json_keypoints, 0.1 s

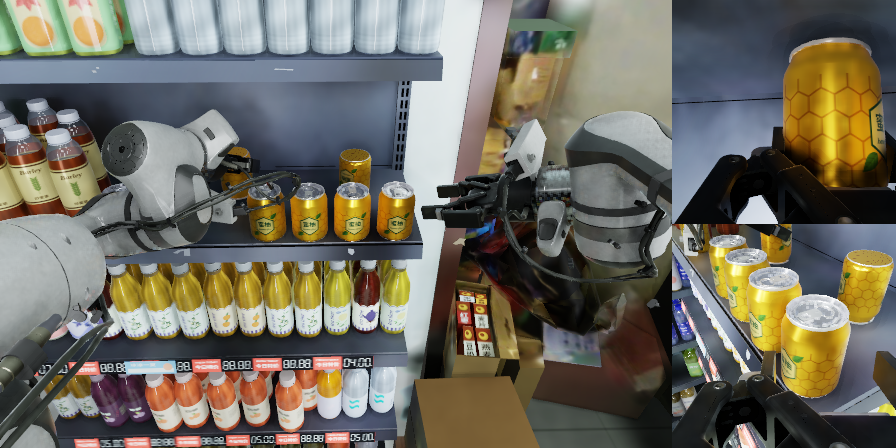R 537 -41 88, 30 89 -34, 95 -32 0, 74. L 633 352 71, 87 -4 -49, 4 100 0, 67. Camera -108 2 474, 81 16 -57, 19 -98 0
{"right": {"points": [501.2, -147.8, 128.5, 492.7, -25.7, 88.0, 581.7, -55.8, 87.7]}, "left": {"points": [529.1, 356.2, 130.0, 635.2, 395.2, 70.9, 631.8, 308.7, 71.1]}}

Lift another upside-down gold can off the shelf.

{"right": {"points": [501.0, -147.7, 128.5, 492.4, -25.6, 88.0, 582.0, -56.0, 87.7]}, "left": {"points": [521.3, 356.3, 138.7, 626.2, 376.1, 79.1, 624.5, 329.2, 79.0]}}
